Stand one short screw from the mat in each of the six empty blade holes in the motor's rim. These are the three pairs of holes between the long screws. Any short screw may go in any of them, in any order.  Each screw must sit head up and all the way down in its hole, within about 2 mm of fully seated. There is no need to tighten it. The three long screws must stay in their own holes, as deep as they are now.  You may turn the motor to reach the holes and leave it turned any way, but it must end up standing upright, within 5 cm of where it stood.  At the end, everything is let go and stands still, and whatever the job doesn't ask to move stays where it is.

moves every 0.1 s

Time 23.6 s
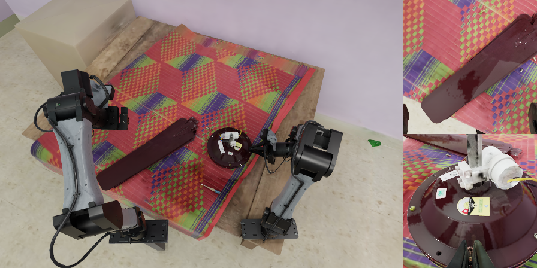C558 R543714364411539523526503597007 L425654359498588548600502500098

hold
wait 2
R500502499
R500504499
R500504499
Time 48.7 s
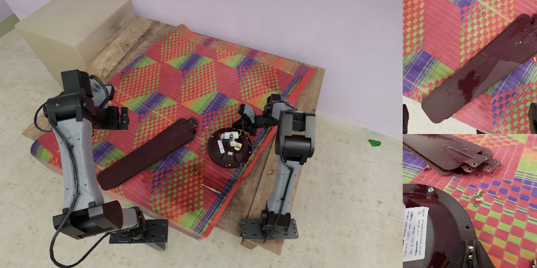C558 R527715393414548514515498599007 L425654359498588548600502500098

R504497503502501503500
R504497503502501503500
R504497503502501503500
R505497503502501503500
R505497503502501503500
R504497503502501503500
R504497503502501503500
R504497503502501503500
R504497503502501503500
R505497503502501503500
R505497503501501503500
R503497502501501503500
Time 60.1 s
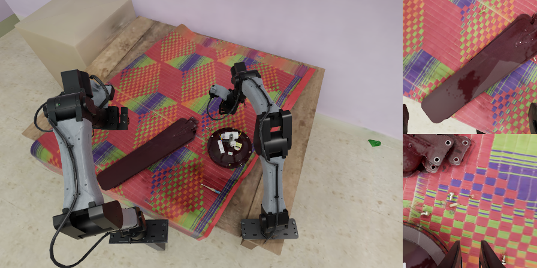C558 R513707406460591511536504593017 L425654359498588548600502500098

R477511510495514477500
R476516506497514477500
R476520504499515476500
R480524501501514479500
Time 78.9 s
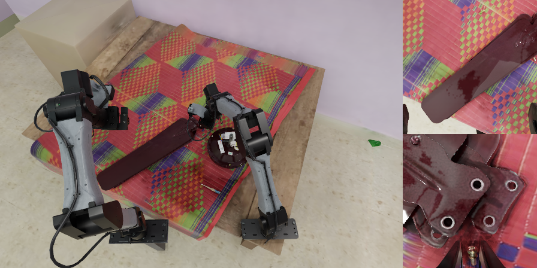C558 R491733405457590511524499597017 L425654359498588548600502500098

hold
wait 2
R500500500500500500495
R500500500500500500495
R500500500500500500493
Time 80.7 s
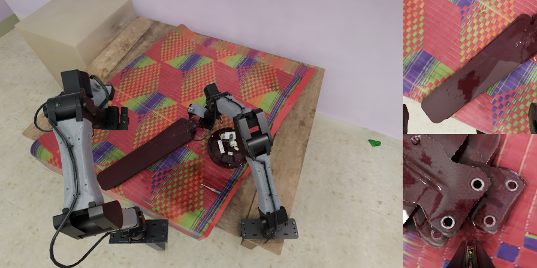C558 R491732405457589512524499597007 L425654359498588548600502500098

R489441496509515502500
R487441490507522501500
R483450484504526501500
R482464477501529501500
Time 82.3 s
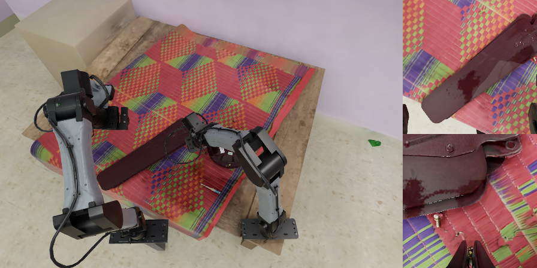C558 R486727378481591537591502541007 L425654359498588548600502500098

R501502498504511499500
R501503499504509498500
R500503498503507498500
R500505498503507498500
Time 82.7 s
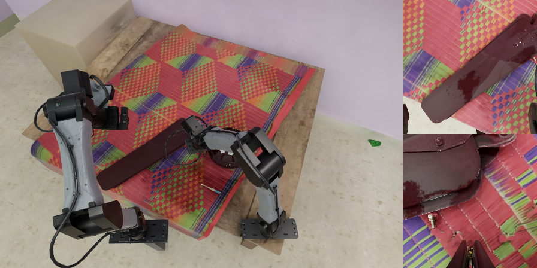C558 R487729378484591539594502534007 L425654359498588548600502500098

R500505498503506498500
R500505498503506498500
R500504498503505498500
R499501499503505498500
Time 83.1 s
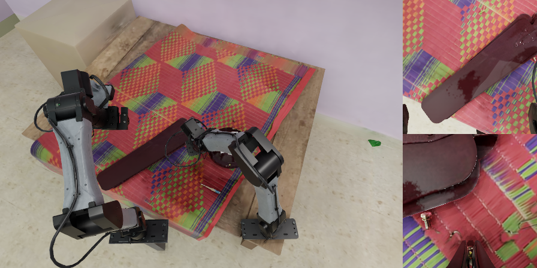C558 R487732377485591539595502531007 L425654359498588548600502500098

R499498500503504498500
R499497501503503498500
R499496501503502498500
R499496501503502498500
R499496501503502498500
R498496501503502498500
R499496501503502498500
R499496501503502498500
R498496501503502498500
R498496501503502498500
R498496501503502498500
R499496501503502498500
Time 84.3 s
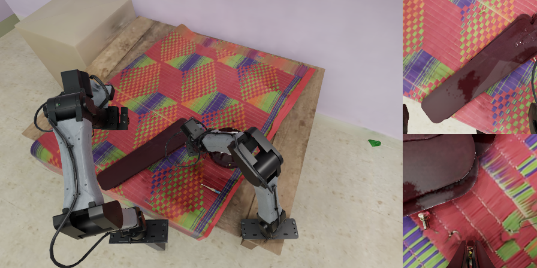C558 R487733377486591540595502530007 L425654359498588548600502500098

R499496501503502498500
R499496501503502498500
R499496501502501499500
R499496501
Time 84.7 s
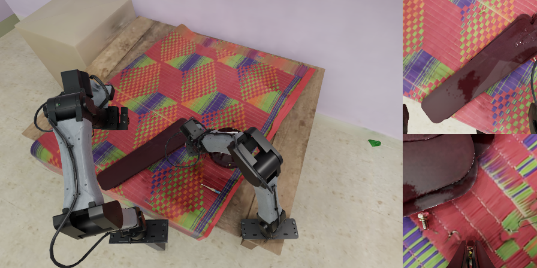C558 R487733377487591540596501529007 L425654359498588548600502500098

R498496501
R498496501
R498496501
R498496501
R498496501
R498496501
R499496501
R499496502
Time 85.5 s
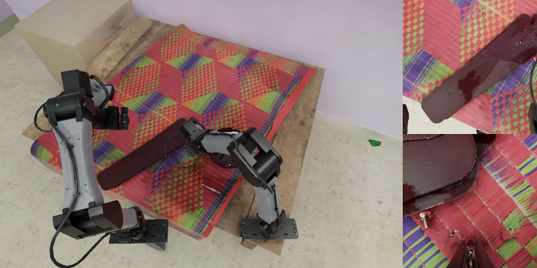C558 R487732377488590541596500529007 L425654359498588548600502500098

R499497502
R499497502
R499497502
R499497501501500500515
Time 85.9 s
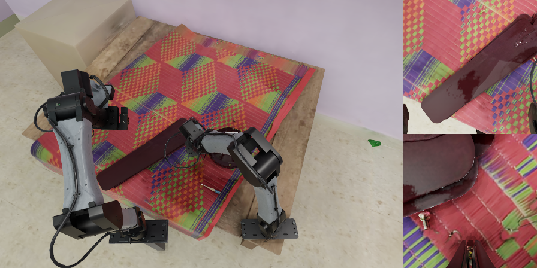C558 R487732377488590541596499529009 L425654359498588548600502500098

R499497501501500500515
R499497501501500500509
R499497501
R499497501
R499497501
R499497501
R499497501
R499497501
R499497501
R499497501
R499497501
R499497502
R498497502
R498497501
R498497502
R498497502
R499497502
R499497502
R499497502
R499497502
R499497502
R499497502
R499497502
R499498502
R499498501
R500498501
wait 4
R498481502503500503500
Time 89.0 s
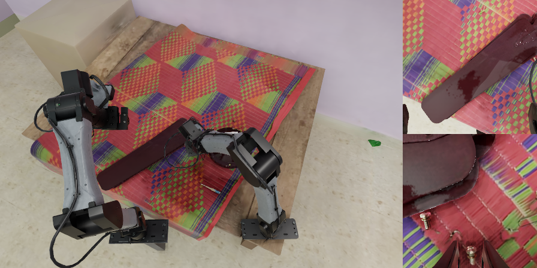C558 R487732377488590542596499529021 L425654359498588548600502500098

R497463504505499506500
R498455502499497504500
R498456500491495500500
R494470501486494497500
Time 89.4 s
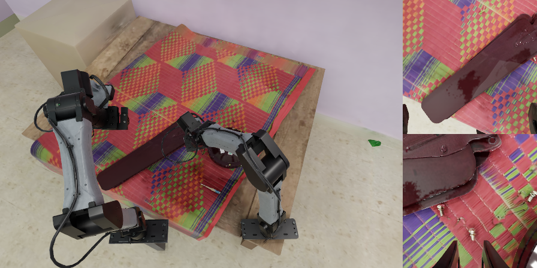C558 R487718375489592537595499531021 L425654359498588548600502500098

R493482505484495496500
R492496508483495495500
R494508506481495494500
R494509505481495495500
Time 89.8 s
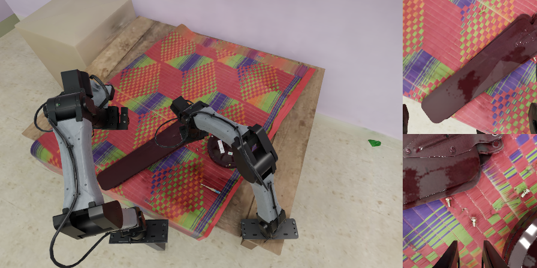C558 R485712376496598520594496534021 L425654359498588548600502500098

R494506506483495496500
R495508505483495496500
R496511504483495496500
R500526502483496497500
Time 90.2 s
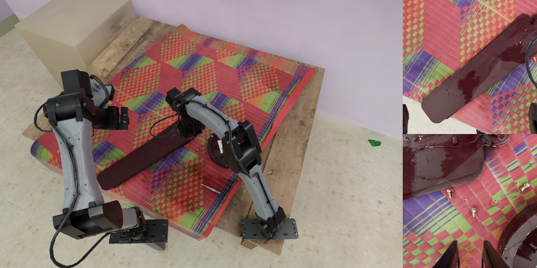C558 R484711378503600505592495538021 L425654359498588548600502500098

R503536500484496498500
R506540497485497498500
R506536496486497499500
R505527497489498500500
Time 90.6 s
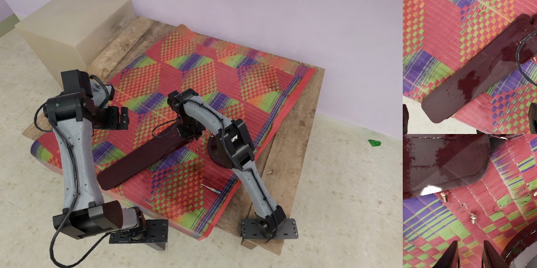C558 R485719377507600494591496541021 L425654359498588548600502500098

R504523497491498500500
R504522497492499501500
R504523497492499500500
R505524496492499500500
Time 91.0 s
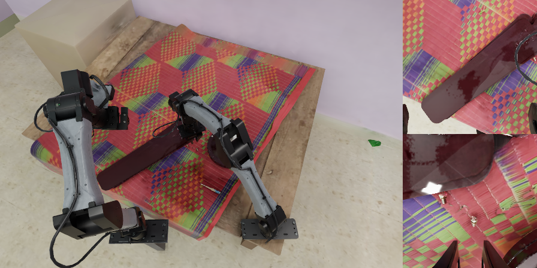C558 R485721377507599491591498542021 L425654359498588548600502500098

R506525496492499500500
R506524496492499500500
R507525495492500500500
R506525495492500499500
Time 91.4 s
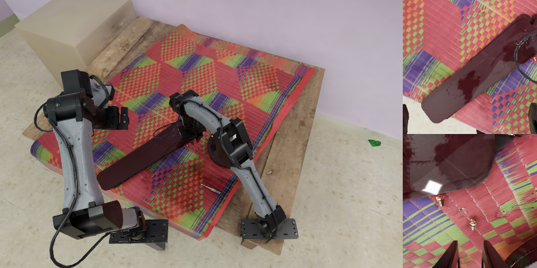C558 R486723377507599490591498542021 L425654359498588548600502500098

R506523494492500499500
R506522494492500499500
R506520495493500500500
R505518495493500500500
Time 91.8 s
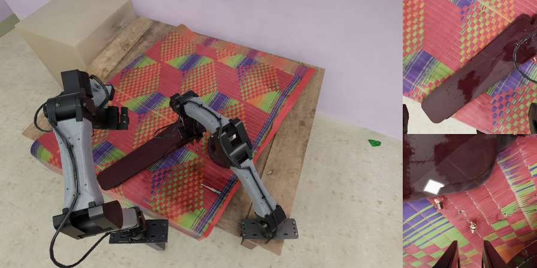C558 R486724377507599488590499543021 L425654359498588548600502500098

R506518495493500500500
R505518495494500500500
R505518495494500500500
R506518495494500499500
R506518494493500499500
R506518495493500499500
R506518495494500499500
R505518496494500500500
R506517495494500500500
R506517495494500499500
R506517494493500499500
R506517495494500499500
R505517495494500500500
R505517495494500500500
R506517495494500499500
R506517495494500499500
R506517495494500499500
R506517495494500499500
R506517495494500499500
R505516495494500500500
R504513495495500500500
R501507497
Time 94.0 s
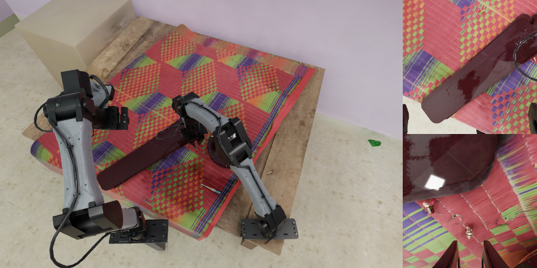C558 R487728376508598484591500542021 L425654359498588548600502500098

R499503498
R500503499
R500503499
R500505498
R500508498
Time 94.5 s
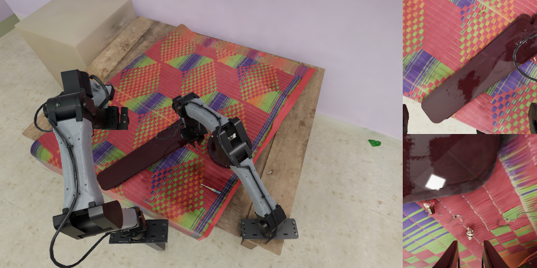C558 R487728376507598484591500543021 L425654359498588548600502500098

R500509498
R500508498
R500508498
R500509498
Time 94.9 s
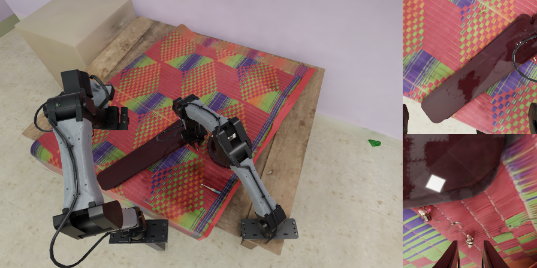C558 R487731376507598484591500543021 L425654359498588548600502500098

R499508498
R499508498
R500508498
R500508498
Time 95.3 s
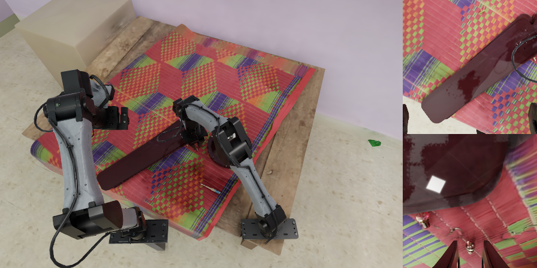C558 R487732376507598484591500543021 L425654359498588548600502500098

R500507498
R500505498
R500505498
R500505498
R500504498
R500504498
R500504498
R499504498
R500504498
R499504498
R500504498
R500504498
R500504498
R499504498
R499504499
R499503499
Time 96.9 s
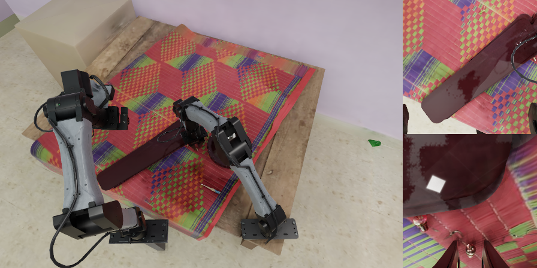C558 R487733375507598483591500542021 L425654359498588548600502500098

R499503499
R499502499
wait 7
R500501499499500499495
R500500500500500499495
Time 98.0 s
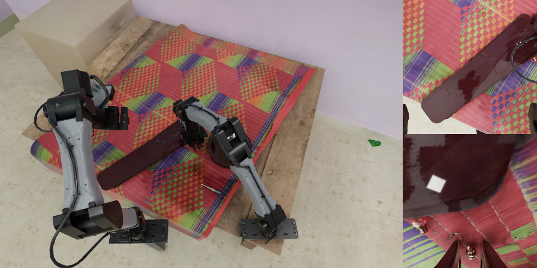C558 R487733375507598483591501542018 L425654359498588548600502500098

R499500500500500500490
R499500500500500500492
R499500499499500500494
R498500499499500500495
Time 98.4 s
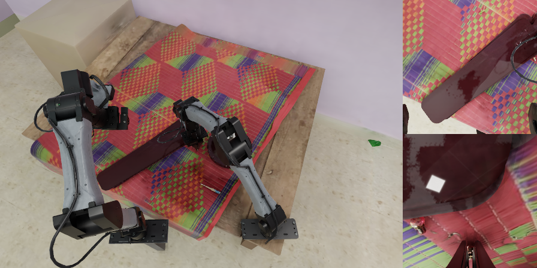C558 R488733375508598483591500543007 L425654359498588548600502500098

R498500500499500500495
R498500500500500501495
R497500500500500501495
R499500499499500500505
hold
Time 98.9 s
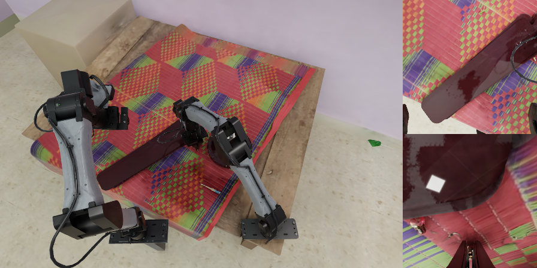C558 R488733375508598483591500542007 L425654359498588548600502500098

hold
R498500500
R498500500
R498500500
R498500500
R498500500
R498500500
R498500500
R498500501
R498500501
R498500500
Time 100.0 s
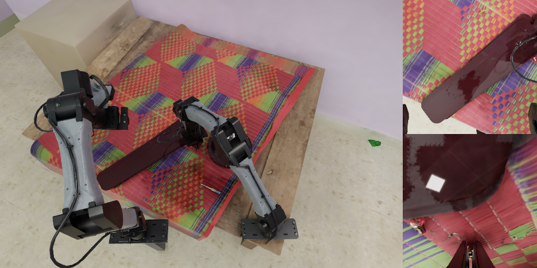C558 R488733375508598483591500542007 L425654359498588548600502500098

R498500500
R498500500
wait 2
R498500500
R496484504504500503500
R494467507508501506500
R495459510515502505500
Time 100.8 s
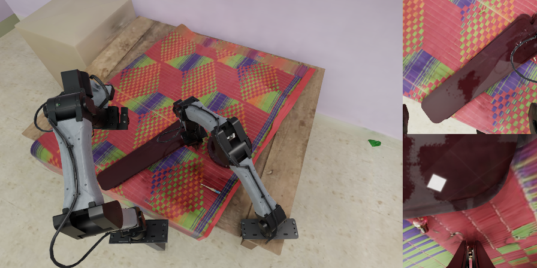C558 R487733375507598482591501542007 L425654359498588548600502500098

R496450514523502505500
R501448512528503504500
R505453507529504501500
R510462502527505499500
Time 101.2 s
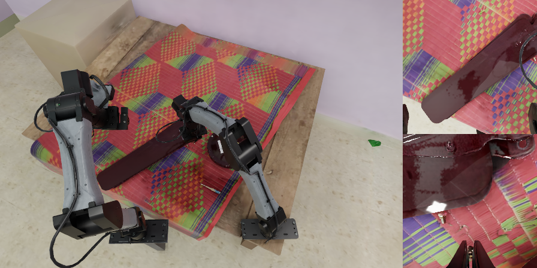C558 R484724380497600508591499541007 L425654359498588548600502500098

R513467501527506498500
R515469501527507498500
R515468501528507499500
R516467500529507499500
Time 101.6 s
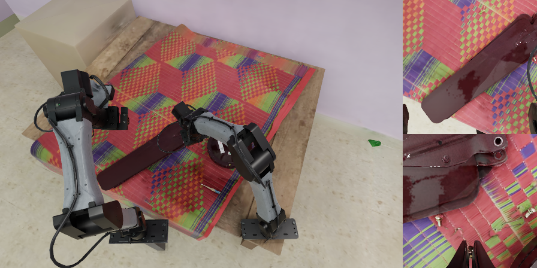C558 R486720380495595532593492537007 L425654359498588548600502500098

R517468500529508500500
R518469499528508500500
R519470497528509500500
R521470494528509500500
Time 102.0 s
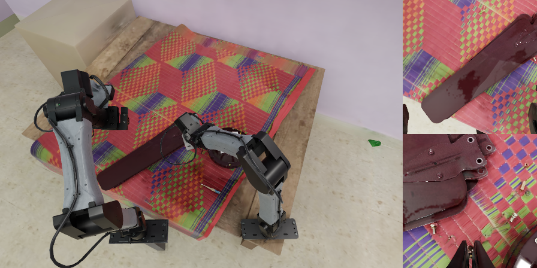C558 R487716380493583555594487531007 L425654359498588548600502500098

R522470492528509501500
R525471490528510501500
R528473487528510501500
R530481485527512502500
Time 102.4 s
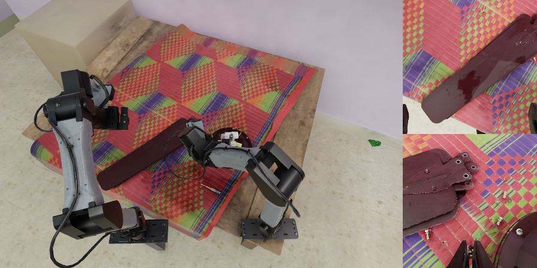C558 R491712378492565576596485523007 L425654359498588548600502500098

R531488484525513502500
R527490488518511500500
R525492488515511499500
R521488490515510502500
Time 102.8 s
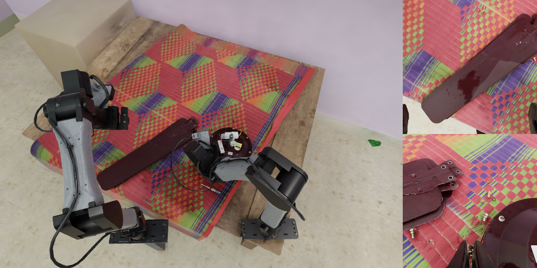C558 R496713374496551586598484515007 L425654359498588548600502500098

R519490489514510502500
R519493490511509501500
R517492492510509501500
R516495491508508501500
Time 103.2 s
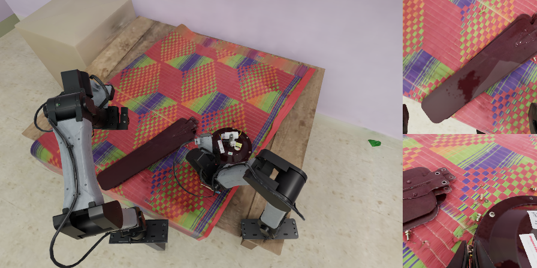C558 R498713372498543590598485510007 L425654359498588548600502500098

R515497491508508501500
R515498490508507501500
R515498490507507500500
R514497492506507500500
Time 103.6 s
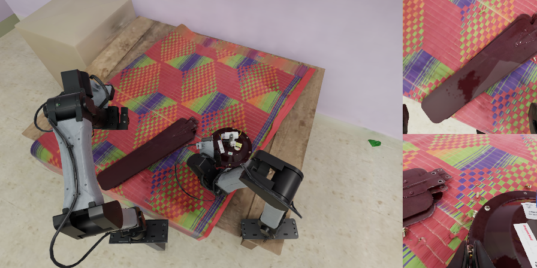C558 R499714370500539592599485507007 L425654359498588548600502500098

R512494495505506500500
R511493496504505501500
R510493496504505501500
R510492496504505501500
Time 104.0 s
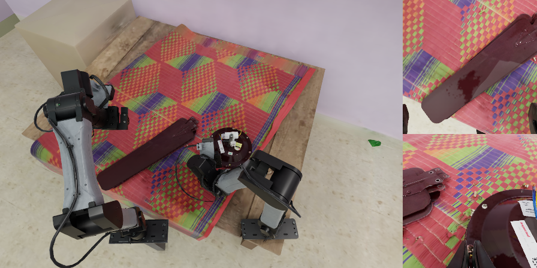C558 R500715370501539592599485506007 L425654359498588548600502500098

R510492497504505501500
R509492497504504501500
R509492497504504501500
R509493497503504501500
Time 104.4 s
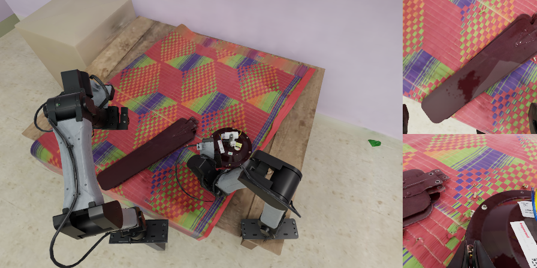C558 R500714370501538592599485505007 L425654359498588548600502500098

R509493496503504500500
R509493496503504500500
R509493497503504501500
R509493497503504501500
R509493496503504501500
R509493496503504501500
R509493496503504501500
R509493496503504500500
R509493497503504500500
R508492498503504501500
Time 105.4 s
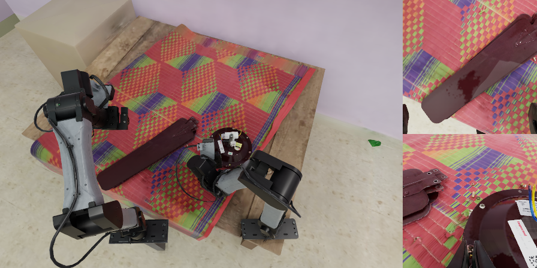C558 R500714370502538593599485504007 L425654359498588548600502500098

R507493498503503501500
R507493498503503501500
R507493498503503501500
R506492498503503501500
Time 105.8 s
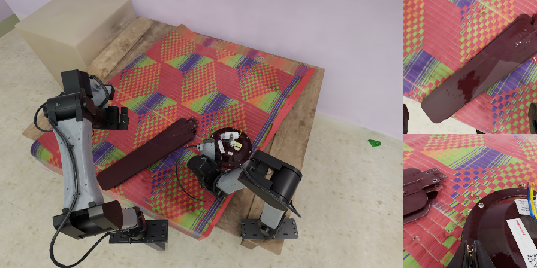C558 R501715370502538593599485504007 L425654359498588548600502500098

R506492498503503501500
R506492498503503501500
R506492498503503501500
R505492498503503501500
R504492499503502502500
R503493499502502502500
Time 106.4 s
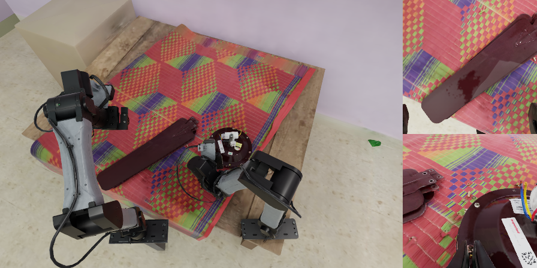C558 R502714369504537593599484502007 L425654359498588548600502500098

R502493500
R501493500
R501493500
R501494500
R500494500
R501494500
R500494500
R500494500
R500494500
R500494500
R500494500
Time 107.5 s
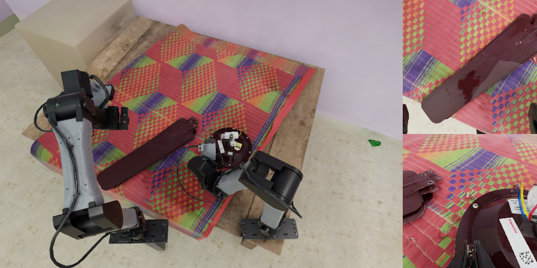C558 R502714369504536593599485501007 L425654359498588548600502500098

R500494500
R500496500
R500498500
hold
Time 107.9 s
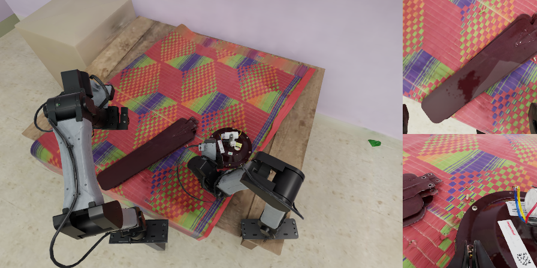C558 R502713369504536593599486501007 L425654359498588548600502500098

hold
R500501500
R499503499
R499505499
R499506499
R500508499
R501511499
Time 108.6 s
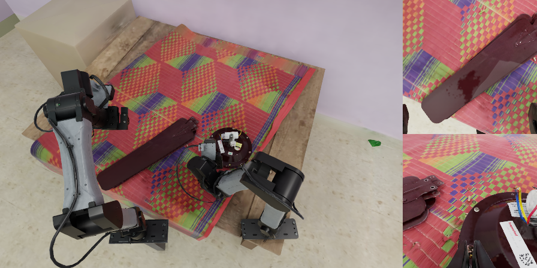C558 R501712369504535594599487501007 L425654359498588548600502500098

R502513499
R502513498
R502512499
R502510499
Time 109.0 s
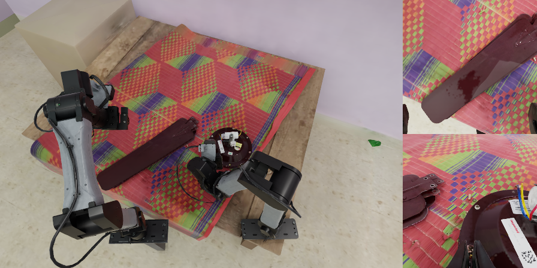C558 R502713369504535594599487501007 L425654359498588548600502500098

R502509499
R502509499
R502508499
R502508499
R502508499
R502508499
R502508499
R501507499
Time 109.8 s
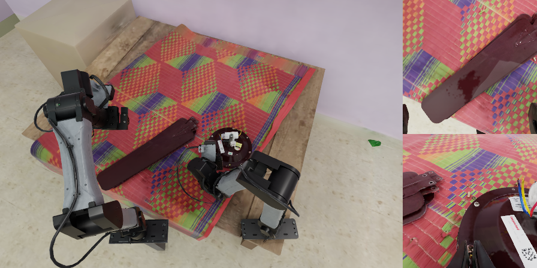C558 R502714369504535594599486501007 L425654359498588548600502500098

R501505500
R500502500
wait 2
R500502500
R500503500
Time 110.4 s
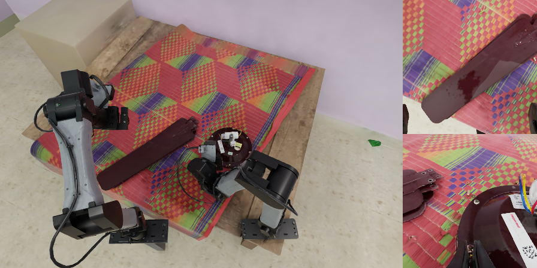C558 R502716369504535593599486501007 L425654359498588548600502500098

R500503500
R500503500
R500502500
hold
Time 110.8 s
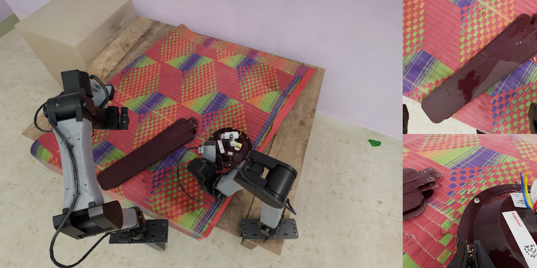C558 R502716369504536593599486501007 L425654359498588548600502500098

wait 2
R500502500
R500503500
R501504499
R501504499
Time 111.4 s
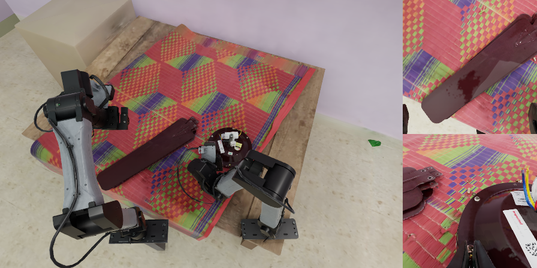C558 R502717369504536593599486501007 L425654359498588548600502500098

R500504500
R500504500
R500504500
R500503500
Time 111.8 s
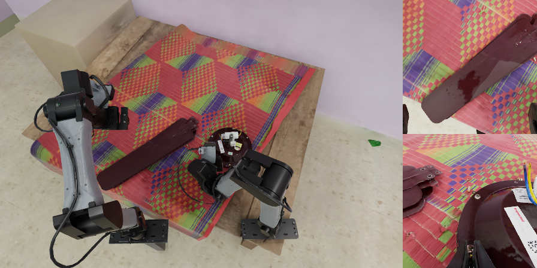C558 R502718369504535593599486501007 L425654359498588548600502500098

R500502500
hold
hold
hold
R500501500500500500514
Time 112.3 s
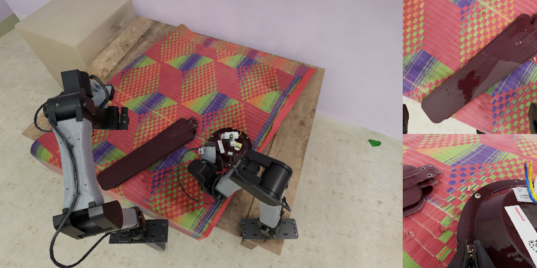C558 R502718369504535593599486501009 L425654359498588548600502500098

R500501500500500500510
R500501500500500500505
hold
hold
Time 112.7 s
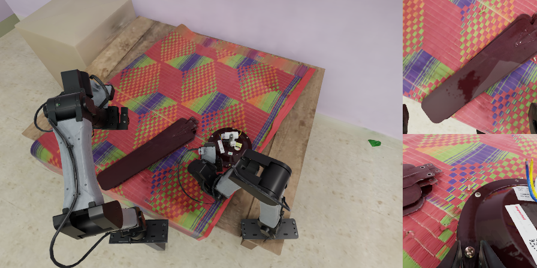C558 R502719369504536593599486501017 L425654359498588548600502500098

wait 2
R496484503503500506500
R493469505505500511500
R488462517504503518500
R484460528502505524500
R482465539498508527500
